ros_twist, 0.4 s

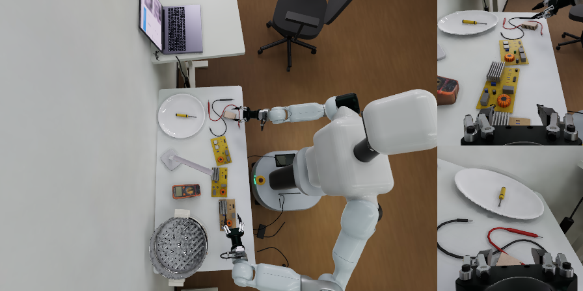R 422 -396 82, 85 -26 -46, -9 -93 36, 60. L 477 228 161, 6 -81 -58, -100 -8 0, 61. Camera 544 132 1452, -1 -23 -97, -100 6 0

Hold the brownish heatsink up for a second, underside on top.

right_twist: {linear: {x: -0.119, y: 0.020, z: -0.035}, angular: {x: 0.82, y: -0.19, z: -0.60}}
right_gripper: {position: 0.061}
left_twist: {linear: {x: 0.000, y: 0.000, z: 0.000}, angular: {x: 0.00, y: 0.00, z: 0.00}}
left_gripper: {position: 0.062}
